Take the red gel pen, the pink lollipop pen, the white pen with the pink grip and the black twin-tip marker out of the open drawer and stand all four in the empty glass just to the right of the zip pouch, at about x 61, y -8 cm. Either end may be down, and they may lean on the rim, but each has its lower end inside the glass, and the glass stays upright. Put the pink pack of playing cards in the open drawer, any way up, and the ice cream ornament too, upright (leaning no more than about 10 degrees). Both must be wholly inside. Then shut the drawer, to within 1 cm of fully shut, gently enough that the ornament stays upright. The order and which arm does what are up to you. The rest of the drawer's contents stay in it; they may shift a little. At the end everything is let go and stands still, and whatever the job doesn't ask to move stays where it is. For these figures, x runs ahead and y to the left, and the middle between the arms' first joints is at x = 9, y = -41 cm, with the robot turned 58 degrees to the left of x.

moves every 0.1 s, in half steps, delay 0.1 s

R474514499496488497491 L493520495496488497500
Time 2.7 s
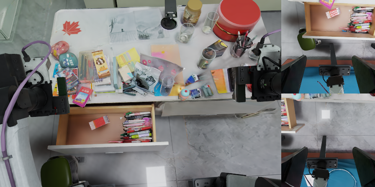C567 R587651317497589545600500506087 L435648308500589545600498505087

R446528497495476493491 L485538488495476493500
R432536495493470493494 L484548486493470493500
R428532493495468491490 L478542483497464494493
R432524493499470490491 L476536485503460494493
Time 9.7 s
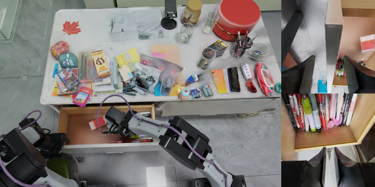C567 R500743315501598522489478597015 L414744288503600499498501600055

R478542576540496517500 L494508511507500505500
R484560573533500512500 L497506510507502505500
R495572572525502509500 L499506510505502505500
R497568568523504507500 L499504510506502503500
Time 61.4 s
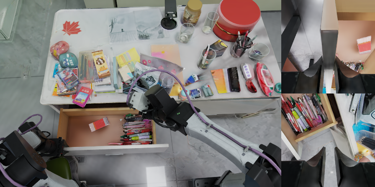C567 R513701319461585536533476591017 L413745287500600503498497600017

R478552481488484466500 L502500488
R480558483489482464500 L502500488
R482560485489482464500 L502500488
R479562489489480464500 L502500488
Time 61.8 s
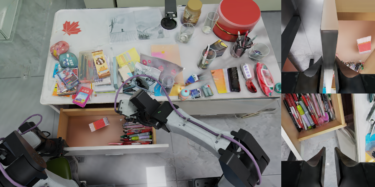C567 R508711317469591528523479595017 L413745287500600503498497600017

R493542489492486471500 L502500488
R498542488492486471500 L502500488
R493546491492484471500 L502500488
R485562492490482468500 L502500488
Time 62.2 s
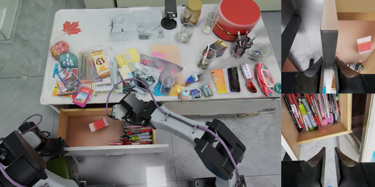C567 R503722317477595521513482597017 L413745287500600503498497600017

R496548487490486470500 L502500488
R504550484490486470500 L502500488
R504550488492488473500 L502500488
R497564494492486473500 L502500488
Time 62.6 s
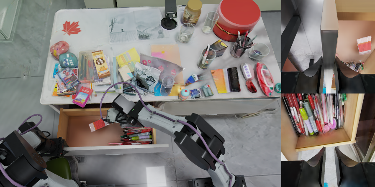C567 R497734318484598515504486599017 L413745287500600503498497600017

R508550487493488475500 L502500488
R514552486493490477500 L502500488
R513552492497492479500 L502500488
R506564497498492482500 L502500488
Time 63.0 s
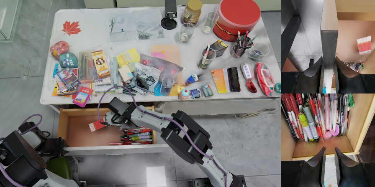C567 R496745318489599511499489599017 L413745287500600503498497600017

R508556497498494484500 L502500488
R506546497500494488500 L502500488
R499532504503496492500 L502500488
R495528509505496495500 L502500488
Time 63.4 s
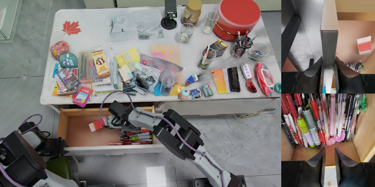C567 R497755317494600508497492600017 L413745287500600503498497600017

R497526508505496493500 L502500488
R501524504503496492500 L502500488
R504518503503498492500 L502500488
R504514503503498492500 L502500488
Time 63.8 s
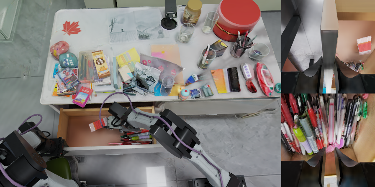C567 R496761318494599508497492600017 L413745287500600503498497600017

R504512503503498492500 L502500488
R506512503503498492500 L502500488
R508512503501498490500 L502500488
R508508501501498490500 L502500488
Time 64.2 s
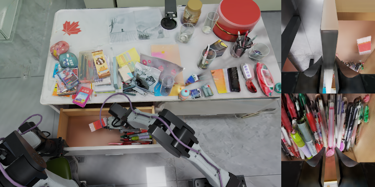C567 R496764319493599509497491600017 L413745287500600503498497600017

R508504501501498490500 L502500488
R510498499501498490500 L502500488
R510496499501498490500 L502500488
R510496499501498490500 L502500488
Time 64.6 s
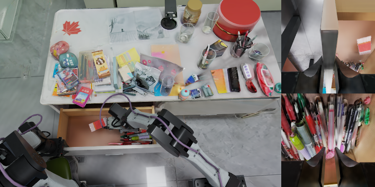C567 R495765319493599509497491600017 L413745287500600503498497600017

R510496499501498490500 L502500488
R510498497501498492500 L502500488
R513498494499498492500 L502500488
R513500490497498492500 L502500488
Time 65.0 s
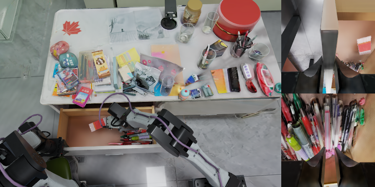C567 R495764321493599511497489599017 L413745287500600503498497600017

R512500487497498494500 L502500488
R508500489 L502500488
R505500493 L502500488
R504500497 L502500488
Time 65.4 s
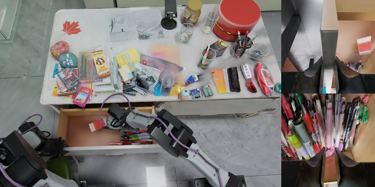C567 R496764320496599510495489599017 L413745287500600503498497600017

L502500488
L502500488
L502500488
R500514502 L502500488
R499526504500504500500 L502500488
R499526504 L502500488
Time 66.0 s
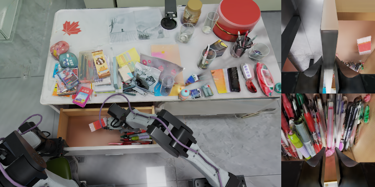C567 R496765319497599510495490599017 L413745287500600503498497600017

R497528510 L502500488
R490522515503504504500 L502500488
R483518520505504507500 L502500488
R483518520505504507500 L502500488
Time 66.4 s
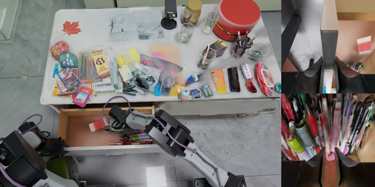C567 R498769318500600508495492600017 L413745287500600503498497600017

R483518520505504507500 L502500488
R483512522505504509500 L502500488
R483514520505504509500 L502500488
R483520518505504509500 L502500488
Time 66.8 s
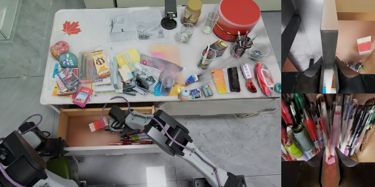C567 R498771318500600508495492600017 L413745287500600503498497600017

R484520516505504509500 L502500488
R486520514505504507500 L502500488
R486518514503504506500 L502500488
R486520514503504506500 L502500488
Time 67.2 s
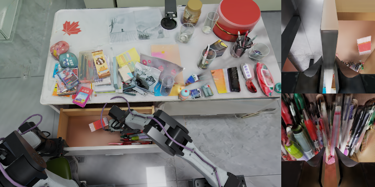C567 R498771318500600508495492600017 L413745287500600503498497600017

R488518515505504509500 L502500488
R486518512505504509500 L502500488
R486518512505502509500 L502500488
R486518512505502509500 L502500488
R486518512505502509500 L502500488
R486518512505502509500 L502500488
R486518512505502509500 L502500488
R486518512505502509500 L502500488
R486518512505502509483 L502500488
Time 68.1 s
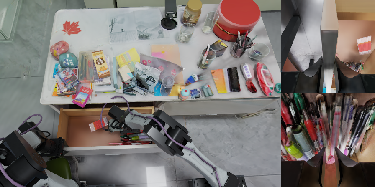C567 R498771318501600507495493600017 L413745287500600503498497600017

R486518512505502509483 L502500488
R487518506501502508494 L502500488
R490518497497502508500 L502500488
R490518497497502508500 L502500488
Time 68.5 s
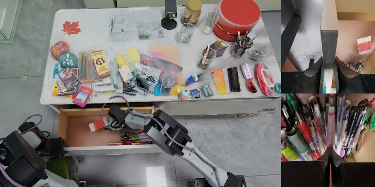C567 R497771320500599511495489599000 L413745287500600503498497600017

R492518497497502508500 L502500488
R490518497497502508500 L502500488
R490518497497502508500 L502500488
R490518497497502508500 L502500488
R490518497497502508500 L502500488
R490518497497502508500 L502500488
R490518497497502508500 L502500488
R490518497497502508500 L502500488
R490518497497502508500 L502500488
R490518499497502508500 L502500488
R490518497497502508500 L502500488
R490518497497502508500 L502500488
R490518497497502508500 L502500488
R490518497497502508500 L502500488
R496510499497502508517 L502500488
R500500500497502508517 L502500488
R500500500499502506514 L502500488
R499500510503502506500 L502500488
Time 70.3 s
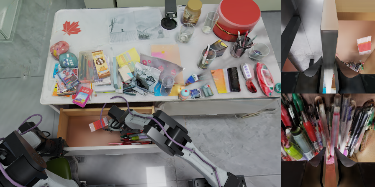C567 R497771319500600508496492600015 L413745287500600503498497600017

R498500512503502506500 L502500488
R498500512503502506500 L502500488
R498488512503502506500 L502500488
R499478510503502506500 L502500488
R501468508503502506500 L502500488
R501458508503502506500 L502500488
R501448506503502506500 L502500488
R501438506 L502500488
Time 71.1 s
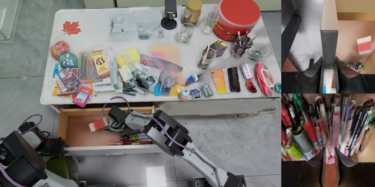C567 R497771319499600509496491600016 L413745287500600503498497600017

R499438508 L502500488
R494440511 L502500488
R490440513503500506500 L502500488
R490440515503500506500 L502500488
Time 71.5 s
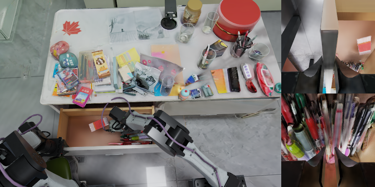C567 R498771318500600509496491600016 L413745287500600503498497600017

R490440515503500506500 L502500488
R490440515503502506500 L502500488
R490444513503502506500 L502500488
R493454509 L502500488
R498472502 L502500488
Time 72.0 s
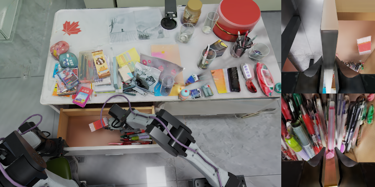C567 R497767319497599510497490599016 L413745287500600503498497600017

R505492495 L502500488
R507504493 L502500488
R507506495 L502500488
L502500488
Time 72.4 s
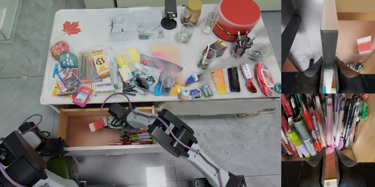C567 R497763320497599510497490599016 L413745287500600503498497600017

L502500488
L502500488
L502500488
L502500488
L502500488
L502500488
R497518504 L502500488
R495530505 L502500488
R495530505 L502500488
R493540505 L502500488
R489546507 L502500488
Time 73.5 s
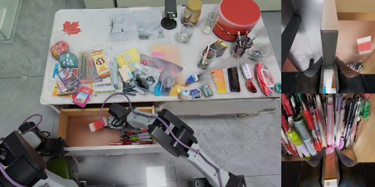C567 R497764319497599510497490599016 L413745287500600503498497600017

R487550510 L502500488
R487542510 L502500488
R487536510 L502500488
R486536512 L502500488
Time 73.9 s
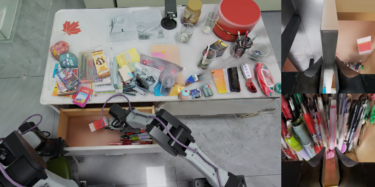C567 R498768319499600509497491600016 L413745287500600503498497600017

R484534512 L502500488
R486538512 L502500488
R487538510 L502500488
R486536512 L502500488
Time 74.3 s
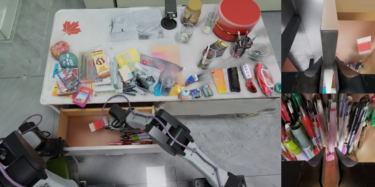C567 R498769319499600509497491600016 L413745287500600503498497600017

R487532510 L502500488
R489526511 L502500488
R489524511 L502500488
R489524511 L502500488
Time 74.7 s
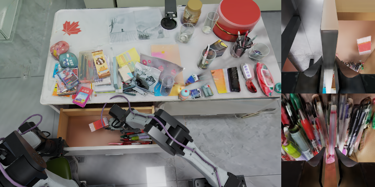C567 R498771319499600509497491600016 L413745287500600503498497600017

R489524511 L502500488
R491520507 L502500488
R496512503 L502500488
R498508500 L502500488
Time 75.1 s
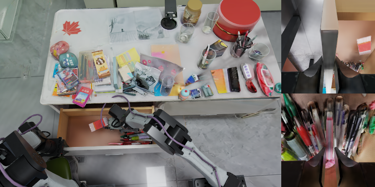C567 R496773321497599510497490599016 L413745287500600503498497600017

L502500488
L502500488
L502500488
R503500496498500498483 L502500488
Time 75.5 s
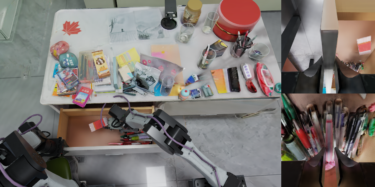C567 R496774321496599510497489599016 L413745287500600503498497600017

R502500498500500498483 L502500488
R500500498500500498488 L502500488
R502500498500500498488 L502500488
R502500498500500498488 L502500488
L502500488
L502500488
L502500488
L502500488
L502500488
L502500488
L502500488
L502500488
L502500488
L502500488
L502500488
L502500488
L502500488
R502496500 L502500488
R500490500 L502500488
R500478500 L502500488
R500464500 L502500488
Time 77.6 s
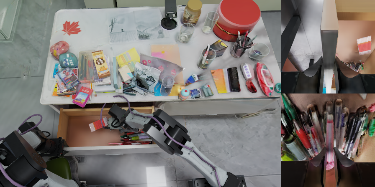C567 R496774321497599510497490599013 L413745287500600503498497600017

R496442501 L502500488
R492418503 L502500488
R486382502 L502500488
R480350501 L502500488
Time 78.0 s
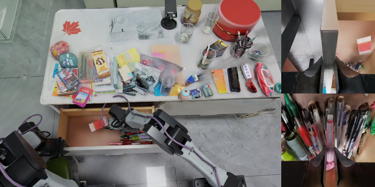C567 R496773321498600509497491600013 L413745287500600503498497600017

R470326498501502506490 L502500488
R468356500503502508490 L502500488
R469356488499502506490 L502500488
R480356469494502501490 L502500488
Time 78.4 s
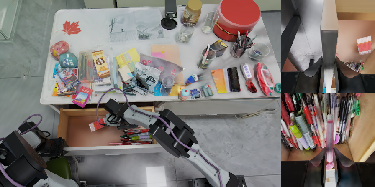C567 R495755321499600509497491600013 L413745287500600503498497600017

R486338456490502501490 L502500488
R487360464494502503490 L502500488
R485350462493502505490 L502500488
R488346456492504503490 L502500488
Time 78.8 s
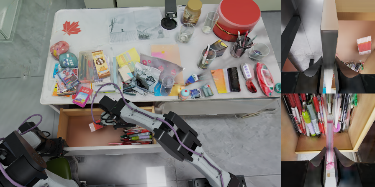C567 R493740317501600505497495600013 L413745287500600503498497600017

R491332446488504502490 L502500488
R494360453492502503490 L502500488
R499352447490502503490 L502500488
R506390458492502501490 L502500488
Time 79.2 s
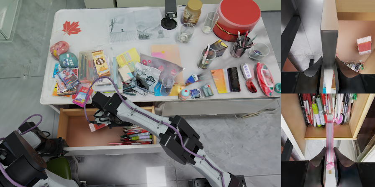C567 R490724313502600502497498600013 L413745287500600503498497600017

R504416468494504503490 L502500488
R510444473494502503490 L502500488
R507454477496502503490 L502500488
R500454482499502506490 L502500488
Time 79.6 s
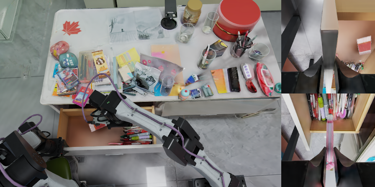C567 R491718311504600499498501600013 L413745287500600503498497600017

R498454486499502508490 L502500488
R495456489501502508490 L502500488
R495464491501500508490 L502500488
R497480496 L502500488
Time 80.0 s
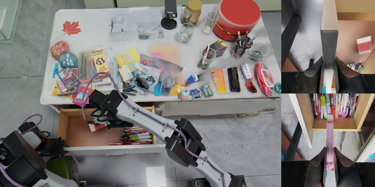C567 R491713309502600498499502600013 L413745287500600503498497600017

L502500488
R502510498 L502500488
R504512501 L502500488
R504512501 L502500488
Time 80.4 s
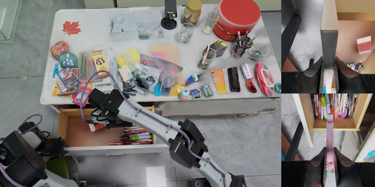C567 R490711309500600499498501600013 L413745287500600503498497600017

R504512501 L502500488
R502510500 L502500488
R500510502 L502500488
R500508502 L502500488
R500508502 L502500488
R500508502 L502500488
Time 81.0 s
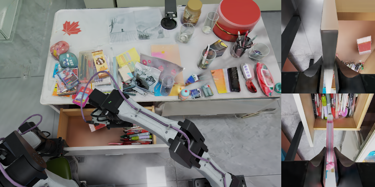C567 R491711308500600498498502600013 L413745287500600503498497600017

R498506502 L502500488
R498506502 L502500488
R498506502 L502500488
R498506502 L502500488
R497506504 L502500488
R498506502 L502500488
R498506502 L502500488
R498504502 L502500488
R520492517507508509490 L502500488
R544480532514514518490 L502500488
R546466536517516522490 L502500488
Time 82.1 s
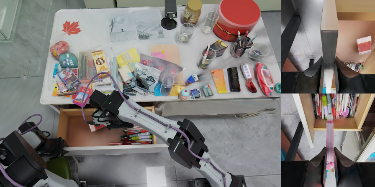C567 R493715307502600497499503600013 L413745287500600503498497600017

R536426561527522538490 L502500488
R528410576536524547490 L502500488
R526422562531520540490 L502500488
R530430560529520540490 L502500488
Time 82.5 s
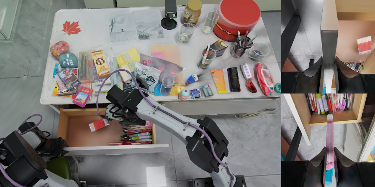C567 R504711312493600504508497600013 L413745287500600503498497600017

R532434563531522542490 L502500488
R531440555527518538490 L502500488
R532430561529520540490 L502500488
R530424566533520543490 L502500488
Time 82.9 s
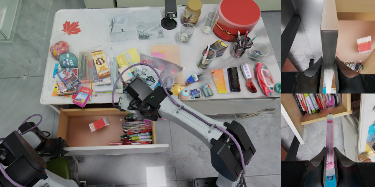C567 R513707318482597514520490597013 L413745287500600503498497600017

R527432556529516538490 L502500488
R532426561531518540490 L502500488
R534424563533518543490 L502500488
R531428557531516538490 L502500488
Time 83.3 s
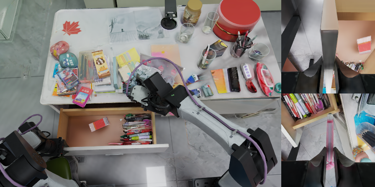C567 R520702324471593525532485594013 L413745287500600503498497600017

R534422561533516539490 L502500488
R534420565535516541490 L502500488
R531426559533516537490 L502500488
R536420561535516537490 L502500488
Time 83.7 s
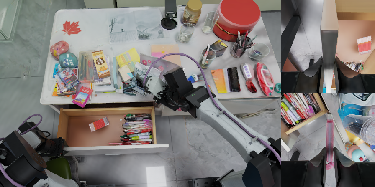C567 R529698330463586536544482588013 L413745287500600503498497600017

R536414563537516539490 L502500488
R533418557535514537490 L502500488
R540414562537518537490 L502500488
R540410562539518539490 L502500488
